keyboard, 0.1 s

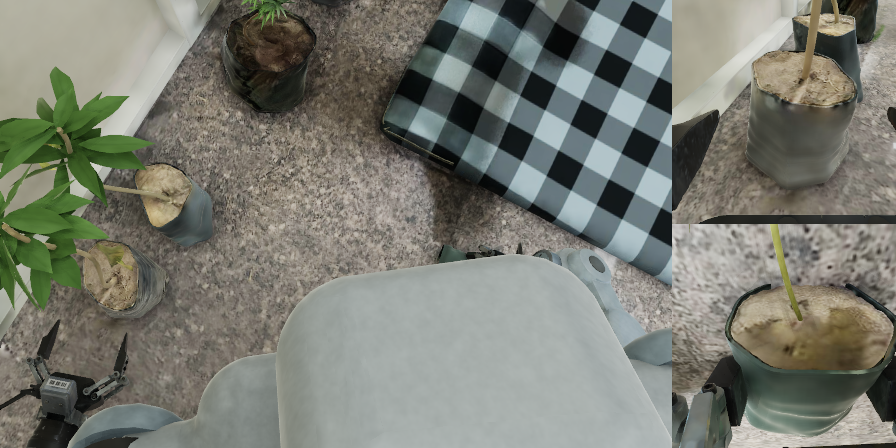R 196 1352 166, -38 91 14, -35 0 -94, 60. L -358 1239 81, 18 27 95, 98 0 -19, 101. Camera 1371, 0 98 19, 100 0 0

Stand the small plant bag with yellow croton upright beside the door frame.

R> r6 x23
